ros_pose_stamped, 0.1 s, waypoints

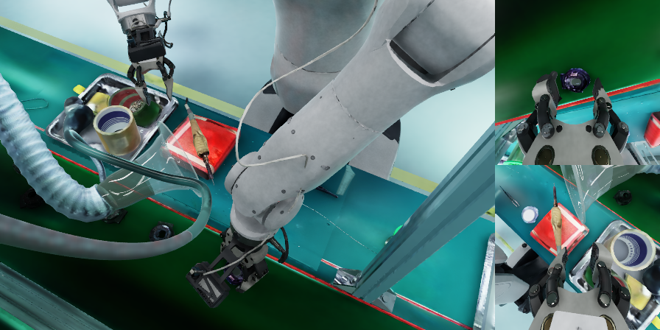R 231 -258 114, 54 52 -66, 65 -76 -7, 43. L 465 55 14, 24 -9 -97, -34 -94 0, 62. Camera 659 176 736, -49 -24 -84, -45 89 0
right_pose: {position: {x: 0.2307, y: -0.2584, z: 0.1136}, orientation: {x: -0.859, y: -0.302, z: -0.375, w: 0.171}}
right_gripper: {position: 0.0432}
left_pose: {position: {x: 0.4647, y: 0.0552, z: 0.0139}, orientation: {x: 0.977, y: -0.173, z: 0.126, w: 0.023}}
left_gripper: {position: 0.0622}

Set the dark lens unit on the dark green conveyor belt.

right_pose: {position: {x: 0.2313, y: -0.2586, z: 0.1138}, orientation: {x: -0.859, y: -0.303, z: -0.375, w: 0.171}}
right_gripper: {position: 0.0437}
left_pose: {position: {x: 0.4640, y: 0.0557, z: 0.0210}, orientation: {x: 0.976, y: -0.174, z: 0.127, w: 0.022}}
left_gripper: {position: 0.0618}
